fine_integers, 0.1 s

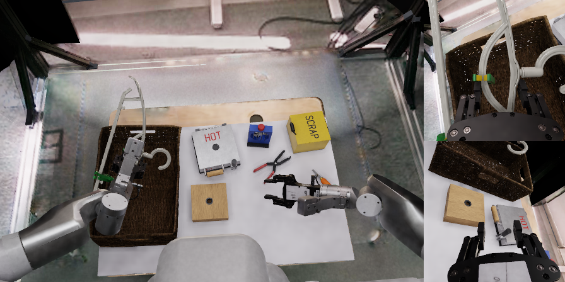R 312 -170 218, 28 90 -33, 83 -6 55, 38. L 427 215 225, 78 -4 -62, -27 -92 -28, 47. Camera 14 -5 1238, 41 -1 -91, -7 -100 -2
31181,-16950,21774,-13523,-18651,-15433,3794,42727,21523,22529,-26543,5695,-12899,4729

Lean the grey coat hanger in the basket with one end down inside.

31210,-16964,21786,-13507,-18656,-15450,3836,43838,21350,22036,-26586,3497,-12286,894
